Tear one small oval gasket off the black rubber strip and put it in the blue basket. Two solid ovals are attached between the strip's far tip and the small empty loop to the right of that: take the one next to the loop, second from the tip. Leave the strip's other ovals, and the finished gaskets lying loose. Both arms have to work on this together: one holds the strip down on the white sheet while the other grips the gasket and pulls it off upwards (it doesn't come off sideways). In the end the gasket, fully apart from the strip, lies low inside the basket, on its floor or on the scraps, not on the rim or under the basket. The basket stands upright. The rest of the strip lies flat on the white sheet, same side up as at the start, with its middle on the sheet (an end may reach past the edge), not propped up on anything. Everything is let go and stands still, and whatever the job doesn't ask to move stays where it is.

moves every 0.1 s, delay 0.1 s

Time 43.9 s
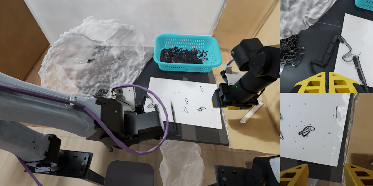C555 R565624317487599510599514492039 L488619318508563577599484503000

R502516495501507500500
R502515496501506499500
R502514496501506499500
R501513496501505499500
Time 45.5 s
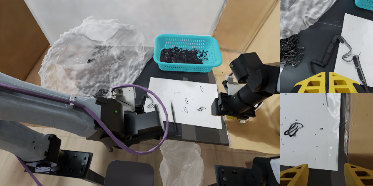C555 R566631314488599511597514482039 L488620318508564577599484503000

hold
hold
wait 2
R499506498
R498512497
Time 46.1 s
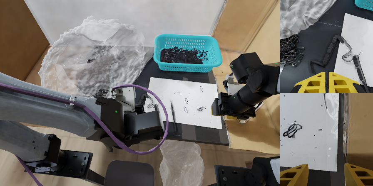C555 R566631314488599512597514481039 L488620318508564577599484503000

R497516497
R496516500
R497513502
R498512503
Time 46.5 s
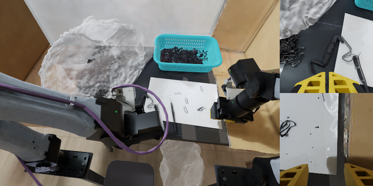C555 R566635312488599512597514481039 L488620318508564577599484503000

R498513502
R498513501
R498511500
R497508500
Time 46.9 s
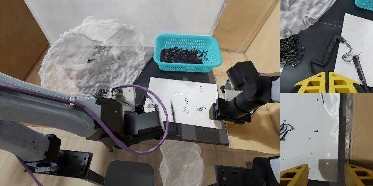C555 R566637313488598513597514481039 L488620318508564577599484503000

R494506500
R492505500
R491505499
R492504499
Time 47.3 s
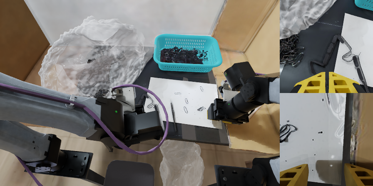C555 R564638313488598514597514482039 L488620318508564577599484503000

R492503500
R492503501
R494503502
R497503502
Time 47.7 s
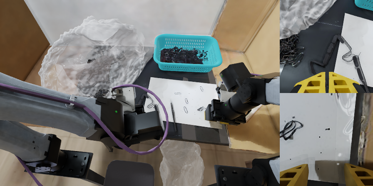C555 R562639312488598513597514482039 L488620318508564577599484503000

R498502503
R498502503
R498502503
R498502503
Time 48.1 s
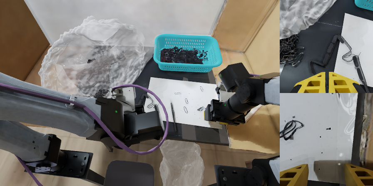C555 R562639312488598513597514481039 L488620318508564577599484503000

R498501503
R498500502
R499500502
hold
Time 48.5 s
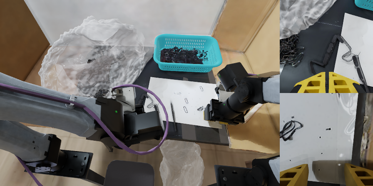C555 R562639313489599512597513481040 L488620318508564577599484503000

hold
hold
hold
hold
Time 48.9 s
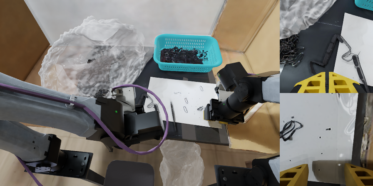C555 R561639313489599512597513481040 L488620318508564577599484503000

R500497500 L500502504
R501493500 L501505509
R506494499 L502510516
R511495498 L502515521
R510499497 L501519523
R507502497 L501522521
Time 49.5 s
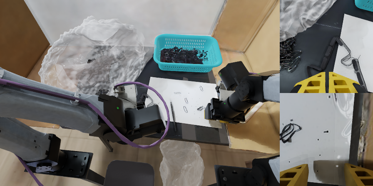C555 R562639314489599512597513481040 L489621321508564577599484504000

R503505495 L502523519
R502507494 L503523518
R500507493 L503524516
R499506492 L503522514
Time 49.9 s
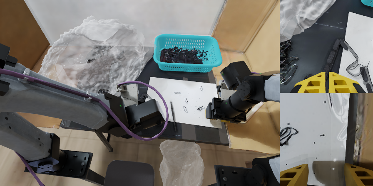C555 R564639314489599513597513482040 L489627327506564576599486504000

R499506493 L502516510
R498506493 L501513508
R496506493 L500512507
R494505494 L497513506
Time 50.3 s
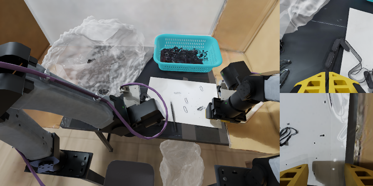C555 R564639314489599513597513482040 L491633330508564576599485503000

R492505494 L496512504
R492505494 L496510503
R492505494498501503500 L496509503
R492505494497501504500 L494509502
